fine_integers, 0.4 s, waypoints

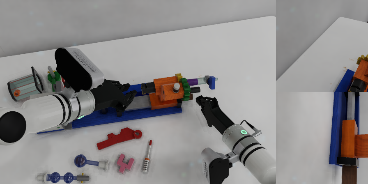R 437 -162 43, 87 26 -42, 40 13 91, 0. L 448 27 129, 40 -66 -63, -84 -54 2, 18. Camera 110 55 785, 45 -7 -89, -15 -99 0
43734,-16207,4331,13081,17758,11302,0,44798,2726,12946,22032,-11902,10278,1799

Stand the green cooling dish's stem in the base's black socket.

42840,-17115,4520,13351,17630,11164,0,46999,8547,14328,23521,-10636,10716,2200
